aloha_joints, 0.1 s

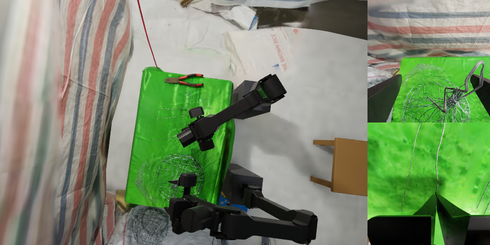R joints 38 106 73 -57 0 13, 259 -31 43, -1 0 -100, 41 -91 0, 0. L joints -1 70 73 -43 1 -1, 355 219 279, 76 -3 -65, -3 -100 2, 86. Camera 331 11 1024, 1 -6 -100, -99 -13 0
[-0.018, 1.225, 1.276, -0.755, 0.012, -0.013, 1.00, 0.656, 1.850, 1.268, -1.001, -0.002, 0.227, 0.00]

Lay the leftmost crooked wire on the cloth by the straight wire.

[-0.018, 1.225, 1.276, -0.755, 0.012, -0.013, 1.00, 0.657, 1.859, 1.298, -1.023, -0.002, 0.230, 0.00]
